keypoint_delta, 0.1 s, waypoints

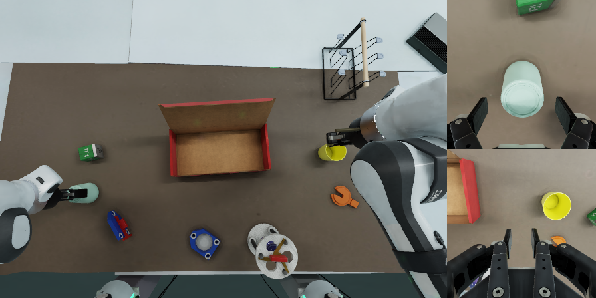R 331 608 109, 0 100 0, 100 0 7, 30. L -491 789 -40, 0 100 0, 100 0 7, 88. Camera 882, 2 99 15, 100 -2 0

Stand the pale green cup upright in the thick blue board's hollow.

R500501499495499501504499500 L502517498499500501499500502
